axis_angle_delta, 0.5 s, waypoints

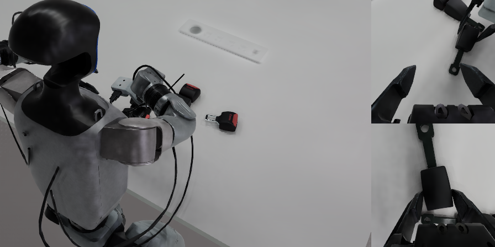R 250 67 21, -6 31 -95, 99 10 -3, 54. L 260 217 72, 41 -52 -75, -77 -64 2, 82. Camera -339 -471 954, 53 34 -77, 54 -84 -1

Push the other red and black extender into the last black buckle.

right position: 0.1 -0.2 -0.2; rotation: -0.52 0.14 -0.84 0.5; gripper: 8.2
left position: 0.1 0.2 0.1; rotation: -0.51 0.17 -0.84 0.1; gripper: 8.2
